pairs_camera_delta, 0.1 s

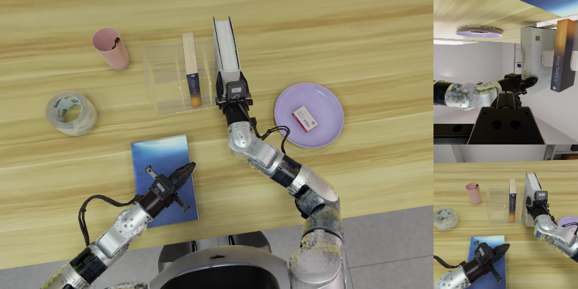R 30 -162 652, -14 -93 34, -99 14 -2, 39. L -58 50 629, 69 -67 28, -72 -67 18, 0. Camera 764, 1 -25 -97

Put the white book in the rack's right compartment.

R: position x=-5 y=+0 z=+10 rotation rx=+0.5 ry=-0.6 rz=-0.5 grip=-39 | L: grip=+1
